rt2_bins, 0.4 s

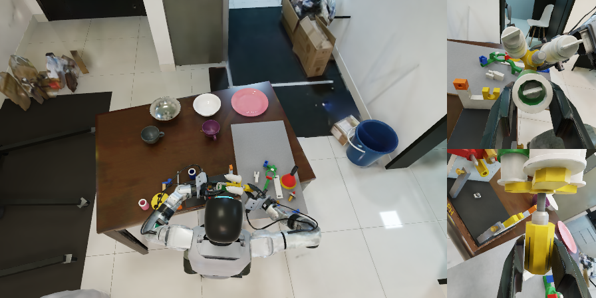R 275 -101 140, 69 71 -16, 58 -40 71, 27. L 252 14 184, 22 -97 -8, -97 -23 12, 36. Camera -181 -16 1235, 51 3 -86, 7 -100 0

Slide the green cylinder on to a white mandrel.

0 128 128 128 128 128 128 205 129 121 124 130 128 128 177
